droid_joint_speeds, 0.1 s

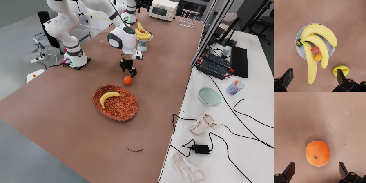R joints 1 13 0 -132 -1 144 -75, 524 -522 102, 0 0 -100, 98 -22 0, 89. L joints -54 16 0 -87 0 101 -19, 389 13 356, -1 0 -100, -56 -83 0, 89. Camera 837 -1081 768, -21 54 -81, 90 44 6

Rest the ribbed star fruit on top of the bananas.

[0.00, 0.00, 0.00, 0.00, 0.00, 0.00, 0.00, 0.00, -0.25, -0.01, -0.01, -0.57, 0.01, 0.57, 0.81, 0.00]
